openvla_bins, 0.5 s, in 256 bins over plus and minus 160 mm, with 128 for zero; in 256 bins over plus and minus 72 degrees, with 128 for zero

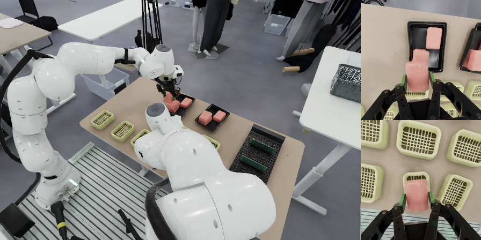R -59 133 987, 8 49 87, 95 24 -22, 55. L -65 -135 1180, 4 57 82, 92 30 -26, 55. Camera 900, 0 -68 -74

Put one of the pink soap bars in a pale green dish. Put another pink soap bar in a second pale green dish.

125 134 131 128 128 128 96 39 175 95 122 129 135 97
